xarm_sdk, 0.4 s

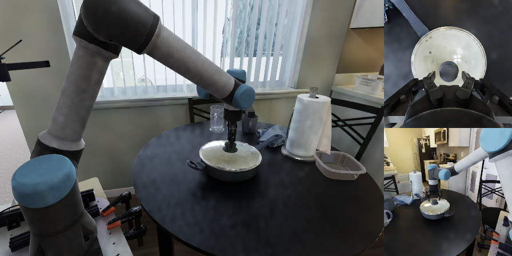R 641 58 127, 0 0 -100, -66 -75 0, 72. Camera 54 -505 533, 52 76 -39, 82 -57 0
arm.set_servo_cartesian([640.5, 58.1, 126.6, 180.0, 0.3, -41.6])
arm.set_gripper_position(722)

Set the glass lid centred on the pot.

arm.set_servo_cartesian([640.8, 58.0, 184.2, 180.0, 0.3, -41.6])
arm.set_gripper_position(847)
